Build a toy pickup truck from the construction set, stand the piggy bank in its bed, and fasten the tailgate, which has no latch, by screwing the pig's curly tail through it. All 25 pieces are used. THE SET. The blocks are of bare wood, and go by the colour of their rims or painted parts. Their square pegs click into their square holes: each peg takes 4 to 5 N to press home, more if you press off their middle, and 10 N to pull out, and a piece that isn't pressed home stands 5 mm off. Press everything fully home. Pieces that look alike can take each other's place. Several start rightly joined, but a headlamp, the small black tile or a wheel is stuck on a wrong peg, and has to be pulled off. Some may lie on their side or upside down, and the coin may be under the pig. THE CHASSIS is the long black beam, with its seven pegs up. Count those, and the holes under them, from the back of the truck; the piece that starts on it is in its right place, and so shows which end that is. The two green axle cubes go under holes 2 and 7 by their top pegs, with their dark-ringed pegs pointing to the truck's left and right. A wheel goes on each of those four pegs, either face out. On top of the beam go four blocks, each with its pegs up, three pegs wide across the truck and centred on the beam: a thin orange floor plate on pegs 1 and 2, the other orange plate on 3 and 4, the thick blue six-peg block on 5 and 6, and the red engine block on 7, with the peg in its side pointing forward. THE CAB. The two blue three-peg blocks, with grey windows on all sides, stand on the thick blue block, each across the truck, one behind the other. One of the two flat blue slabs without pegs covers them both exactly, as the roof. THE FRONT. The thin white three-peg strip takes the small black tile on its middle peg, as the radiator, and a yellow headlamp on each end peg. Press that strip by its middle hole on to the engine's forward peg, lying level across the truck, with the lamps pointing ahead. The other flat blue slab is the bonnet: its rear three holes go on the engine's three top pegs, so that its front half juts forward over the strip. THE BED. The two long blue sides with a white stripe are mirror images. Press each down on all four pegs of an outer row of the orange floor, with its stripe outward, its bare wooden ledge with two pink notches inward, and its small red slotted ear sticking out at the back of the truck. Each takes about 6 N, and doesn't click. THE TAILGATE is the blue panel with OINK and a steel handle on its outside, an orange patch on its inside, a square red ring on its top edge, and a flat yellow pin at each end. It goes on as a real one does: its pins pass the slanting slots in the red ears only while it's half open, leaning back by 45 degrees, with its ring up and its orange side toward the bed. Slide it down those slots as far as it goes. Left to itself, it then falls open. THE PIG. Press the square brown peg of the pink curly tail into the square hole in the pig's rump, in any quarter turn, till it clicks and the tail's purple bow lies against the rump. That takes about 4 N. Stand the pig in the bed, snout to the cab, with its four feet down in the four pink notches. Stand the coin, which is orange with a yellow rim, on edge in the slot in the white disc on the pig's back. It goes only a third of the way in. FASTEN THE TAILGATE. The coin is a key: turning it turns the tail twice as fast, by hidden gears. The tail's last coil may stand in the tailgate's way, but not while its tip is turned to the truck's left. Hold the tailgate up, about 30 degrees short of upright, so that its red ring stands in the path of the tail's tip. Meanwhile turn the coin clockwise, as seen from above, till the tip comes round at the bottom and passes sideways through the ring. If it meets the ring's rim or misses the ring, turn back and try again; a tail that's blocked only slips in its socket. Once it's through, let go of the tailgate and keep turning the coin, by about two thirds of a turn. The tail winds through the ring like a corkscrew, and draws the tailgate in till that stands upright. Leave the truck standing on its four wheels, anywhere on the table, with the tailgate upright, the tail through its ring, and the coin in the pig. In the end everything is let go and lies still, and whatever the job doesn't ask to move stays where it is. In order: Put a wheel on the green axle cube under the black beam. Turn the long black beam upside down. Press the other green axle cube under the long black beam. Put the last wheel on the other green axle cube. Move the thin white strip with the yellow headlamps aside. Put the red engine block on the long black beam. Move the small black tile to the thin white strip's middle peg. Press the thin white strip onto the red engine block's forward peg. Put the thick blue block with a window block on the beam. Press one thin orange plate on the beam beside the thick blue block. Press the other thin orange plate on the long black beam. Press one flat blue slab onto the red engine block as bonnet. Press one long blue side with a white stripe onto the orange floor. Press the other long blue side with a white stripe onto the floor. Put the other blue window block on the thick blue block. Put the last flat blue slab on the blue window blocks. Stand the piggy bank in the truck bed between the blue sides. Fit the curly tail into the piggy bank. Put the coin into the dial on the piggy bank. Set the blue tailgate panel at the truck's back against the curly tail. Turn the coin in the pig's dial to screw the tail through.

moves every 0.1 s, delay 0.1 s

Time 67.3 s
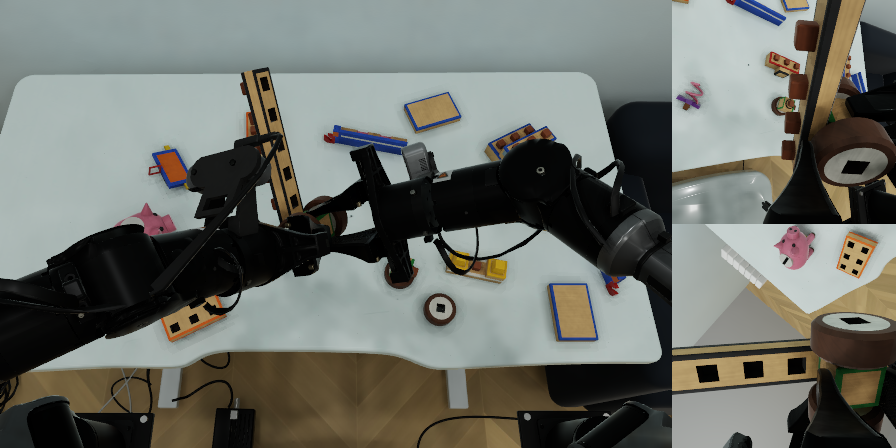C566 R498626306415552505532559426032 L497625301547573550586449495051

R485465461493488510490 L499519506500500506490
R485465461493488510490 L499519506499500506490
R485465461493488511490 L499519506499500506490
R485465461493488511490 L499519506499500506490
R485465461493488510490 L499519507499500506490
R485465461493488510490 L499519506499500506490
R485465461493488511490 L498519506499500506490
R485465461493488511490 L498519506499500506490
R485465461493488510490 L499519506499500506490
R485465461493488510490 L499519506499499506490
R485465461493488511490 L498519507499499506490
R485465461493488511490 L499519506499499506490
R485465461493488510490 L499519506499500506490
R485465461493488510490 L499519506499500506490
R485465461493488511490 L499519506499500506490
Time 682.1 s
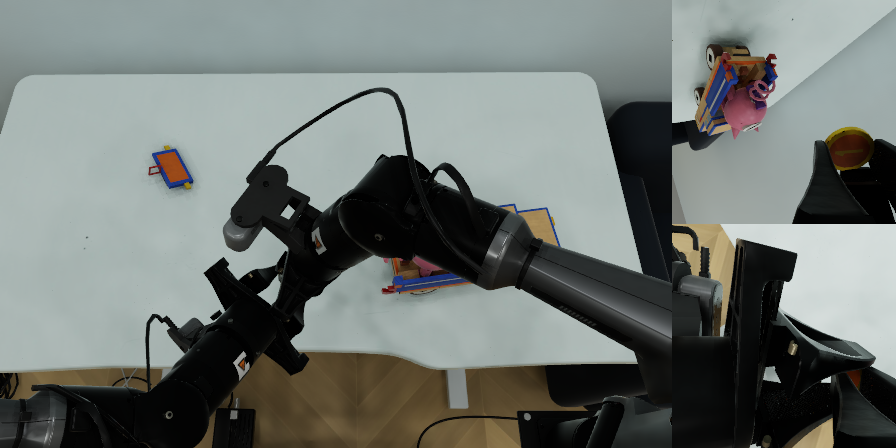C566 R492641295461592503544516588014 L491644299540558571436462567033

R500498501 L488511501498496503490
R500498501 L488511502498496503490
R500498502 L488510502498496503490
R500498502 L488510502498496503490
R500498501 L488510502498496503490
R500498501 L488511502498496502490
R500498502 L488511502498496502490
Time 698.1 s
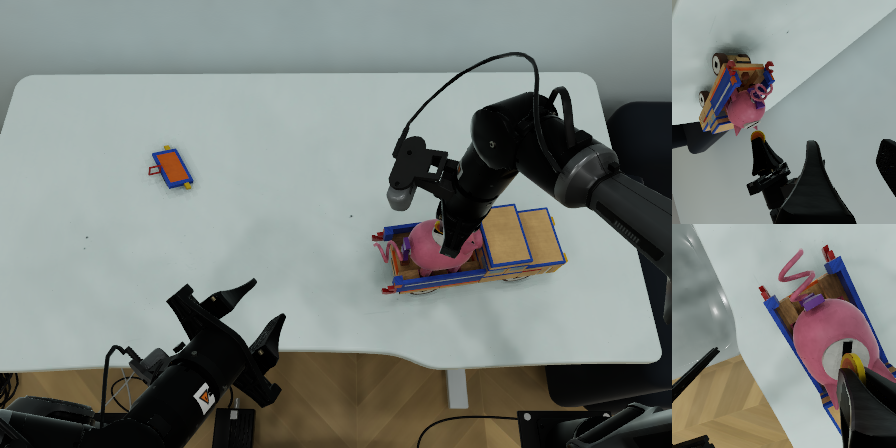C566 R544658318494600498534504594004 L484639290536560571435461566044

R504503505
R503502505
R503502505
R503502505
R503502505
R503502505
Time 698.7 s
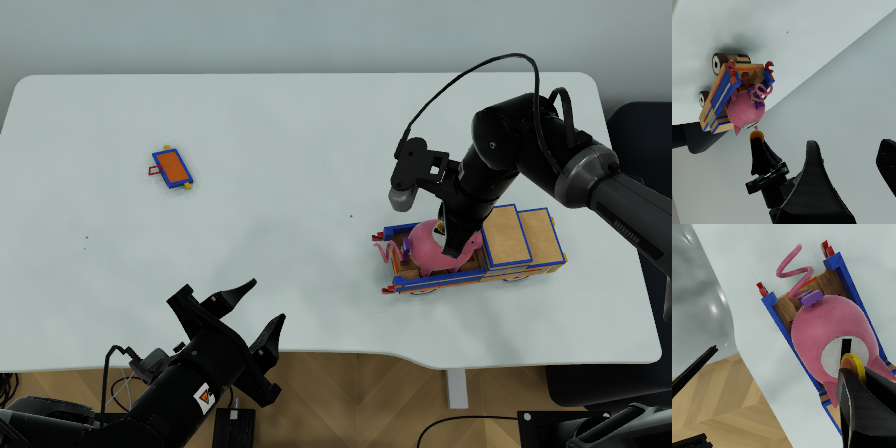C566 R544658318495600498534504594004 L484639290536560571435461566044

R503502504
R502502502
hold
hold
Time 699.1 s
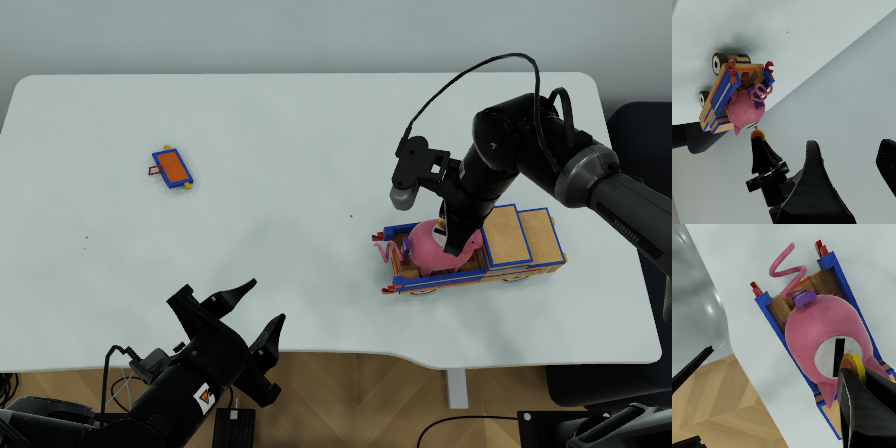C566 R545659319495600499534502594004 L484639290536560571435461566044

hold
R500503500
R498506500500500499496
R497508500
R498505500
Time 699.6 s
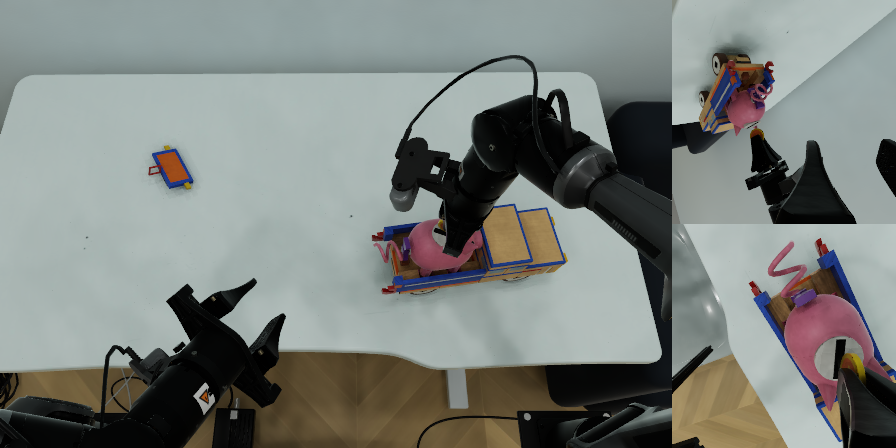C566 R545660320496600499534502594004 L484639290536560571435461566044

R498502500
R498500499
R498500499
R498500499
R498500499
R498500499
R498500499
hold
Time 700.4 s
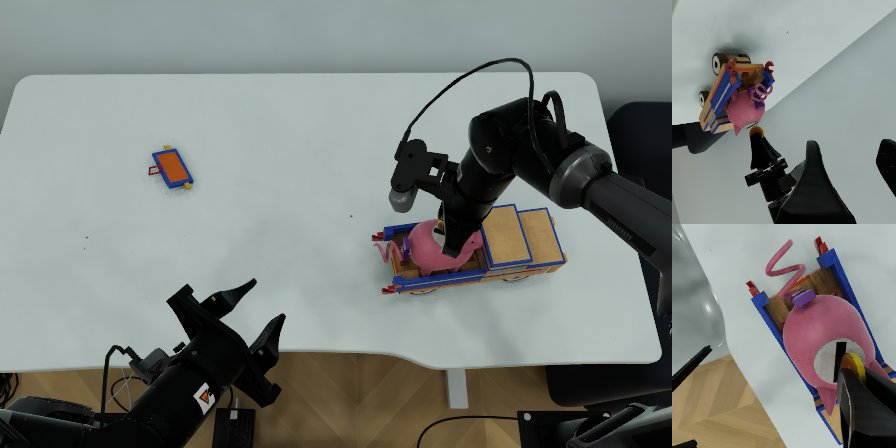C566 R545661320496600499534502594004 L484639290536560571435461566044

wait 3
R499500500
R499500500500500499496
hold
hold
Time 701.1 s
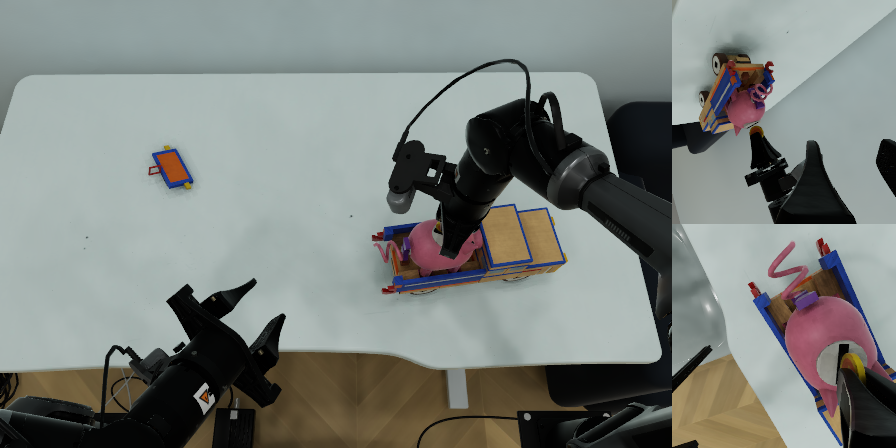C566 R544661319497600499534502594004 L484639290536560571435461566044

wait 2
R499501500
R499504501
R499506501
R499507501
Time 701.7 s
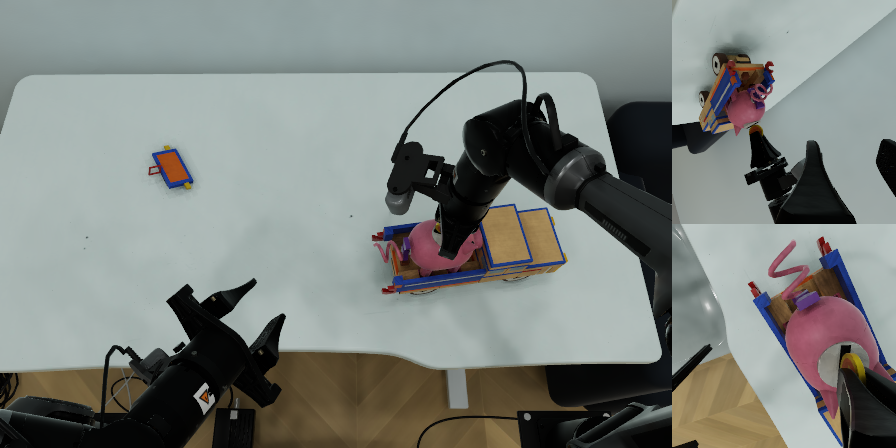C566 R544662320497600499534502594004 L484639290536560571435461566044

R500505500
R500504499
R501502499
hold
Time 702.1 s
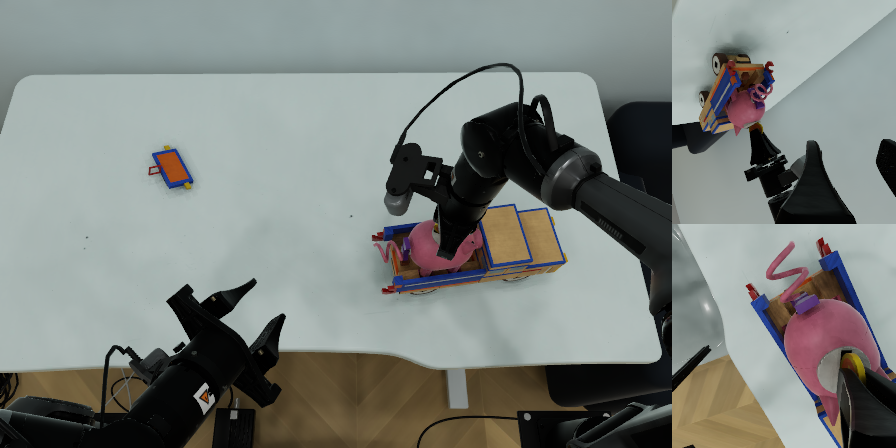C566 R544663320497600500534501594004 L484639290536560571435461566044

hold
hold
hold
hold
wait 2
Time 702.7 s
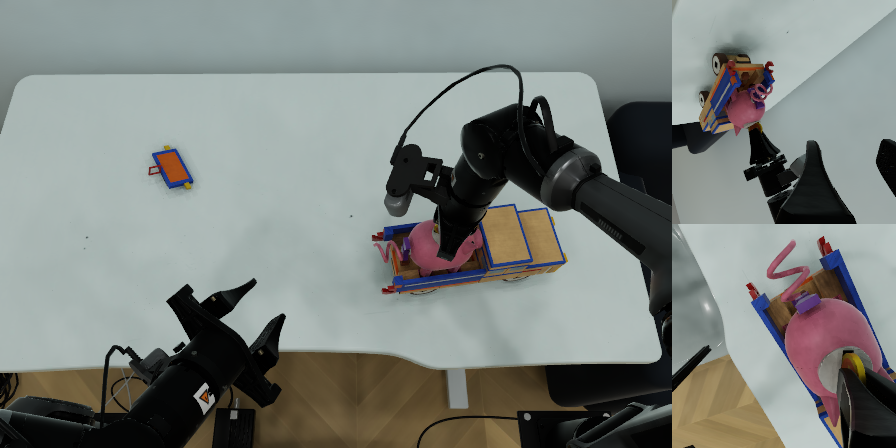C566 R544663319497600499534501594004 L484639290536560571435461566044

hold
R500501499499502499496
R500503499499502499496
R501506498498502498496
R501507497
R501509497
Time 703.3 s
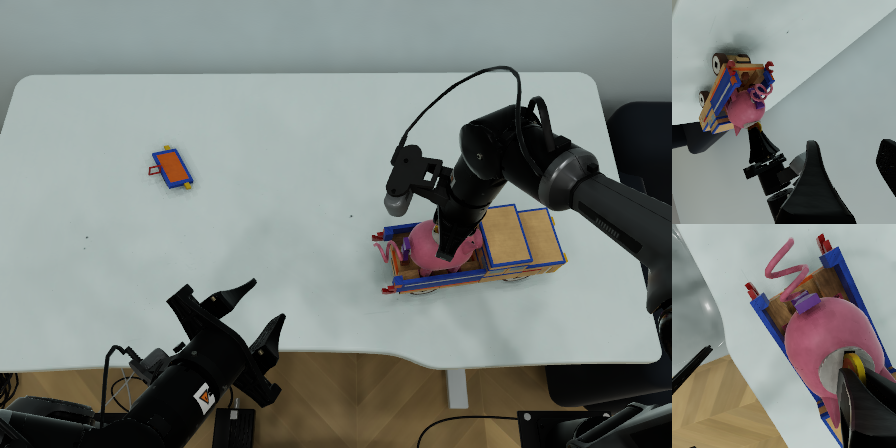C566 R544664319498600498536502593004 L484639290536560571435461566044

R501508497498500499496
R501508495497500499496
R500500500500500500496
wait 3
R499500500500500500514
R499498501501500501514
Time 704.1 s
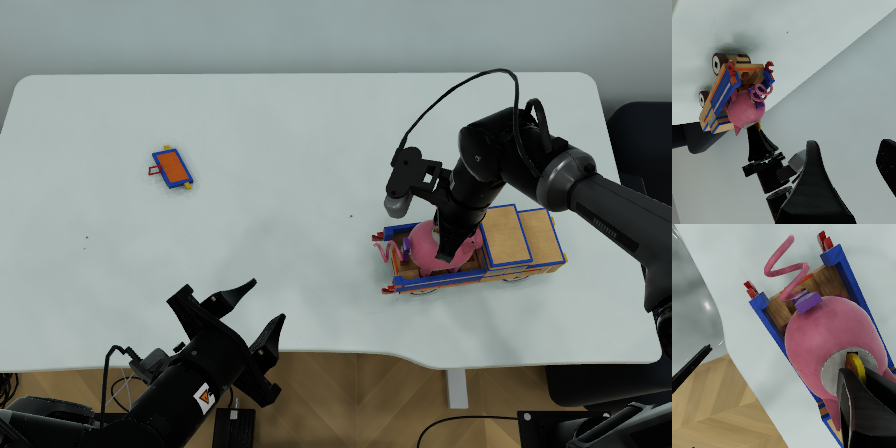C566 R544665319499600499536502593007 L484639290536560571435461566044

R499498501501500501510
R499498501
R499498501
R499498501
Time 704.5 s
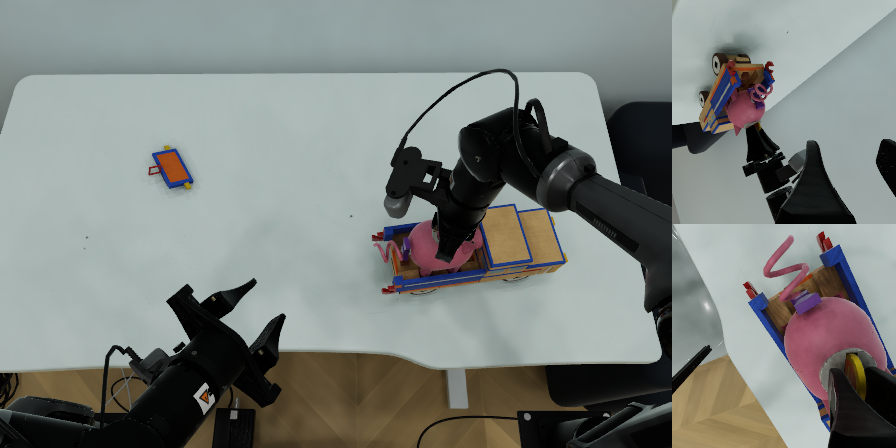C566 R544665319498600499536501593017 L484639290536560571435461566044

R499498501
R499498501
R499498501
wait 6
R500492500 L486499507499493498540
R500485500 L473498515497488496540
R500484500 L470498517497487496540
R501481498 L467498517496484496522
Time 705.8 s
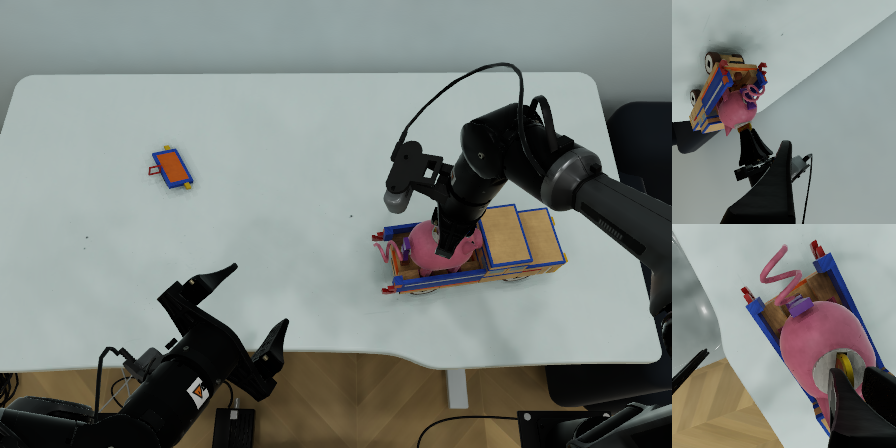C566 R544661321497600502536499593017 L479638293533560573428465560090

R502478496 L466499517495482496510
R502484496 L468499516493480495500
R502491496 L473498514492479494500
R502498496 L480496512492479493500
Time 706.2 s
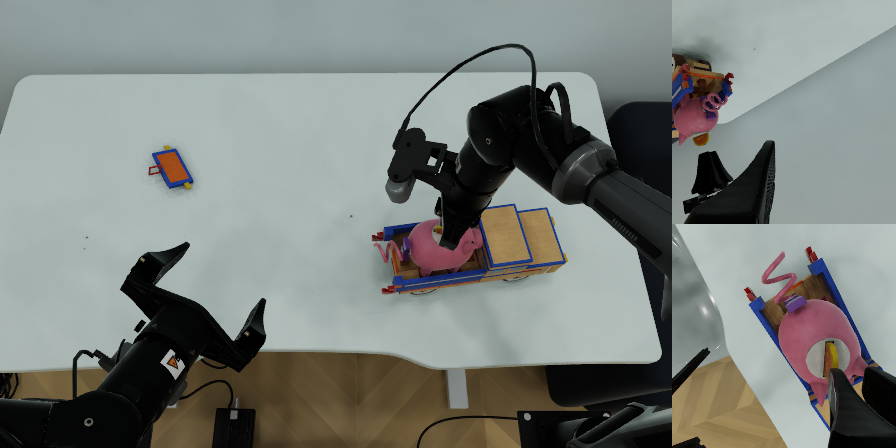C566 R544656321497600502536500593017 L470638298520564574416472547099

R502500497 L483495511492479492500
R502500497 L487496511492479492500
R502500497 L489497511492479493500
R502500497 L492498511492479493500
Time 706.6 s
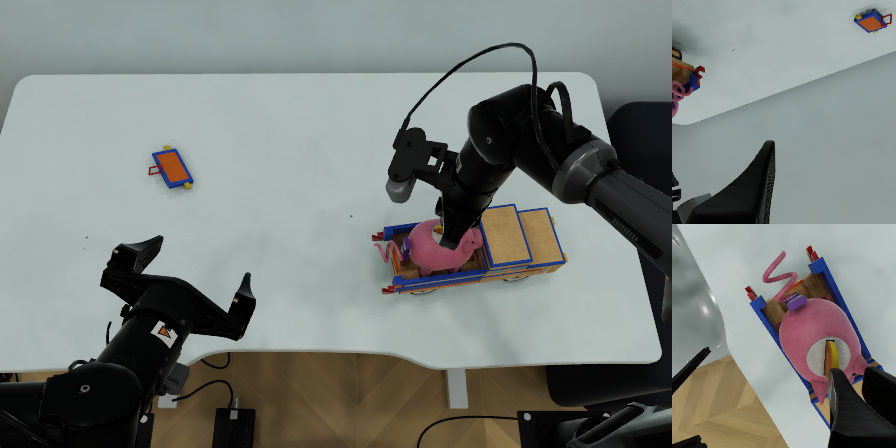C566 R544656321497600501536500593017 L465636301509569572405483527099

R502500497 L493499511492479493500
R502500497 L494500512492479493500
R501500498 L495500512492479493500
L495501513492479493500
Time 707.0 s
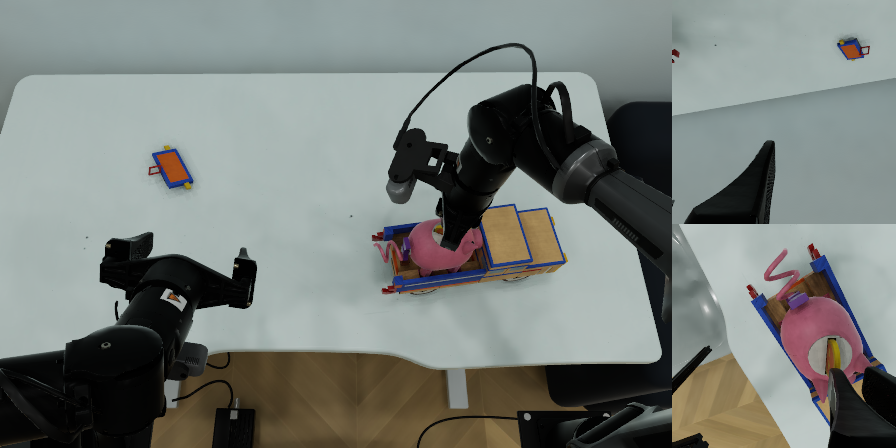C566 R544656320497600500536501593017 L463636305497575566401491506099

L496503514493479493500
L496503515493479492500
L496504515493479492500
L496505516494479492500
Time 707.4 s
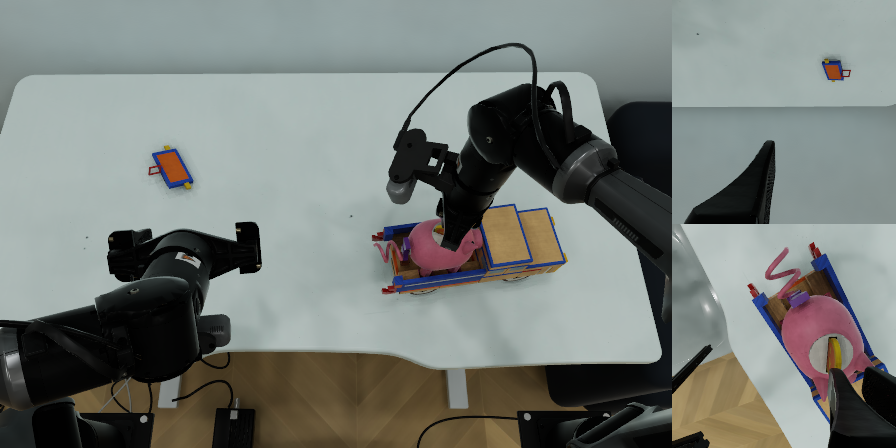C566 R544656320498600500536501593017 L462637310488580558402498483099

L495506516494479493500
L495507517494478493500
L494507518494478492500
L493508519494478492500
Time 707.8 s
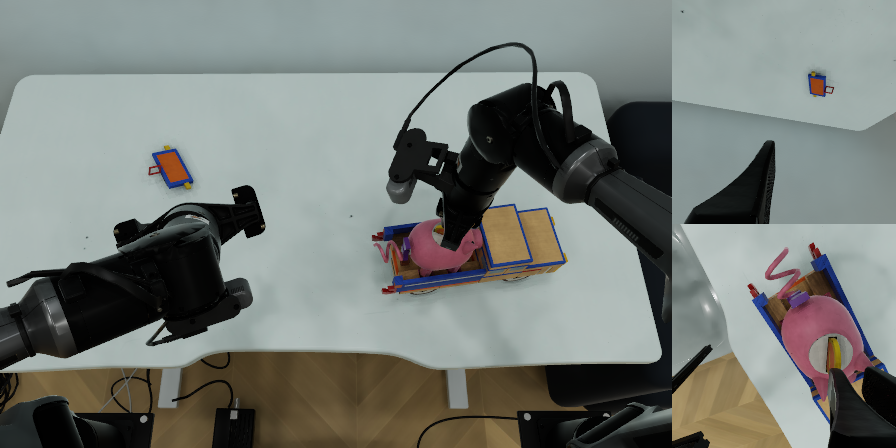C566 R544656320498600500536501593017 L461639315482585549409503460099

L493509519495478492500
L492510519495478492500
L492511519495478492500
L490512520495478492500
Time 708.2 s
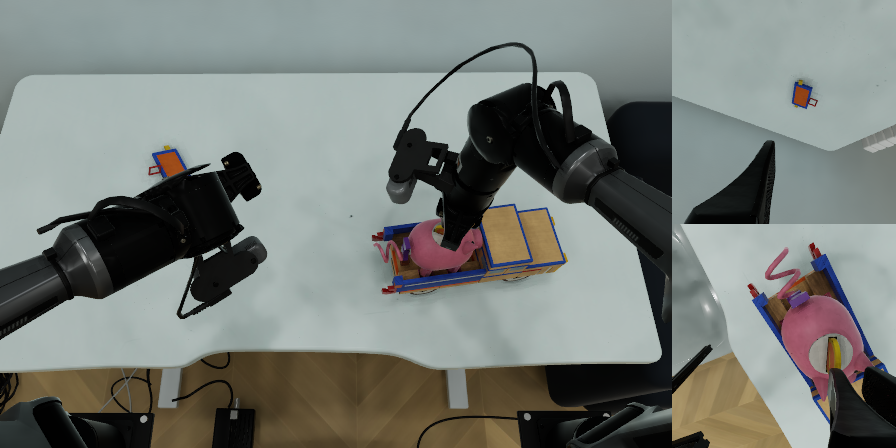C566 R544656320498600500536501593017 L458642321478589539421507439099

L489513520495478492500
L488514520495478492500
L488515520496478492500
L487516520496478493500
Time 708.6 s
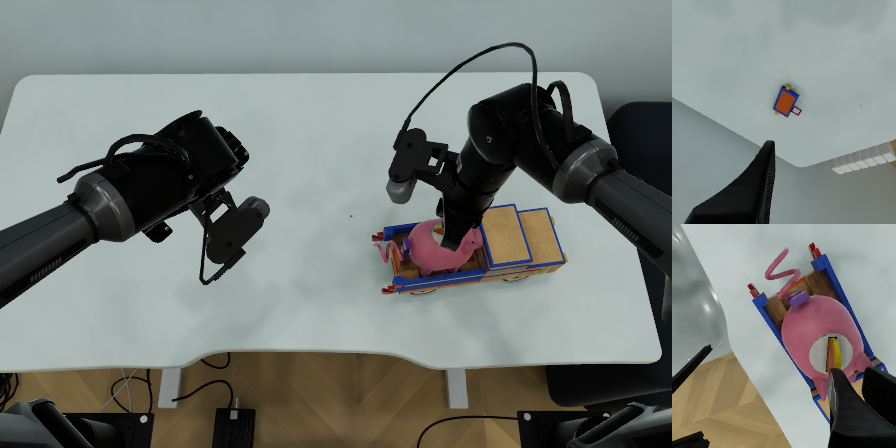C566 R544656320498600500536501593017 L455647328476593528439508421099

L487517521496478492500
L486518521496478492500
L485518520496478492500
L484519520497478492500
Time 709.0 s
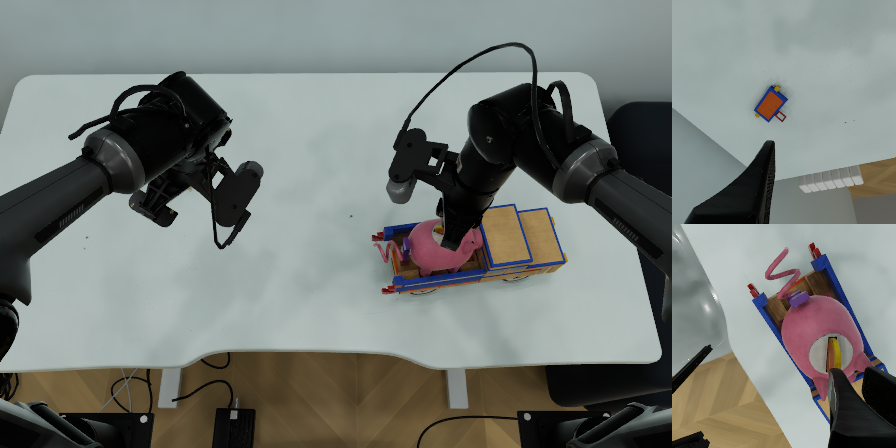C566 R544656320498600500536501593017 L450653334477596517461507408099

L483520520497478492500
L482521520497478492500
L482522520497478491500
L482523520498477491500
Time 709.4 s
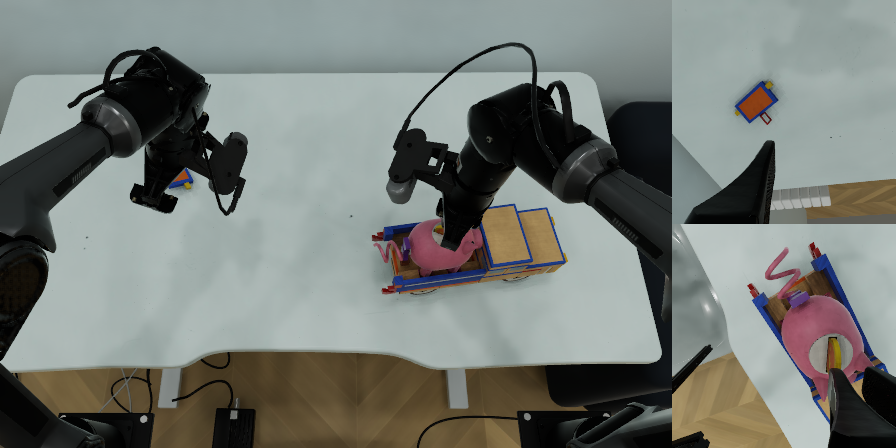C566 R544656320498600500536501593017 L444661340481598507484504401099

L482524520498477491500
L481526521499477491500
L481527522499478491500
L481529522500478491500
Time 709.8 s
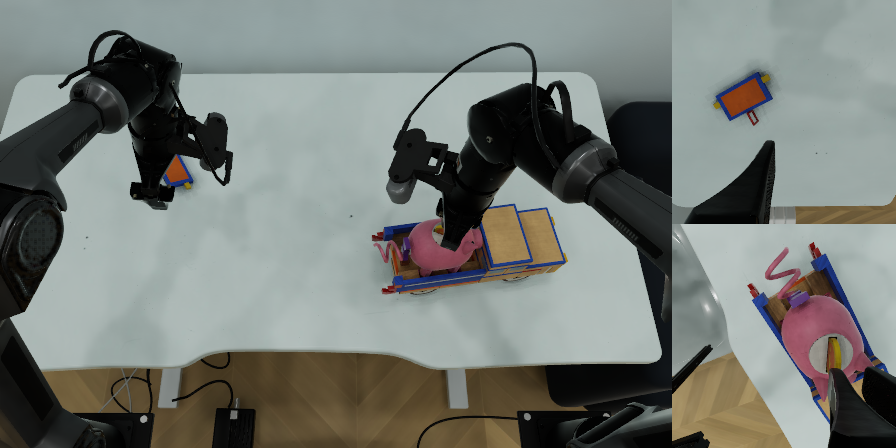C566 R544656320498600500536501593017 L438670344488599497510499401099

L481530523500478491500
L481532524501478491500
L481532524501479492500
L487523519502484494500
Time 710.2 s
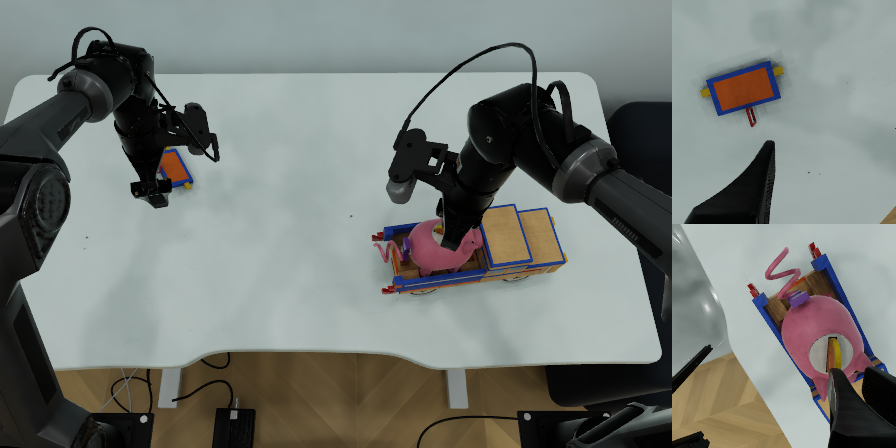C566 R544656320498600500536501593017 L432681350497600492533494406099

L488523521503486494500
L488524524505486494500
L489526526505486494500
L491518520505490496500
